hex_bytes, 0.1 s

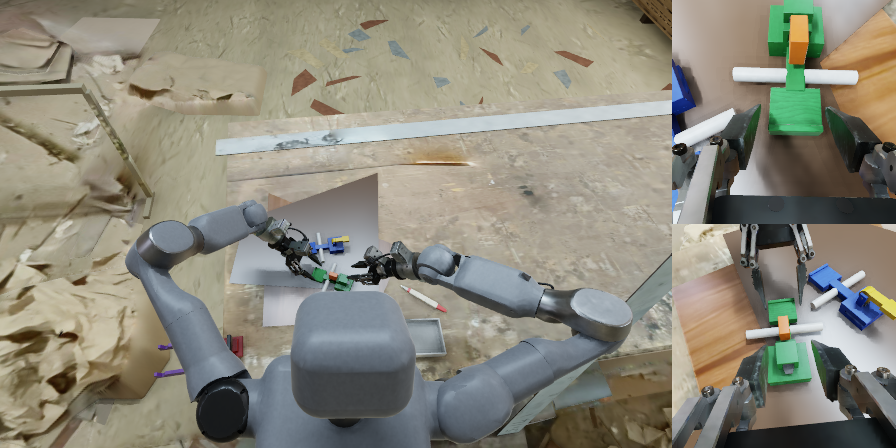R 75 1033 539, -70 67 26, 35 0 94, 40. L -39 1110 580, 67 71 -24, -35 0 -94, 56. Camera 1141, 2 82 57, 100 -2 0

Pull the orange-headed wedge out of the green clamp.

8008008008008008008A17FB7FF82680080080059E
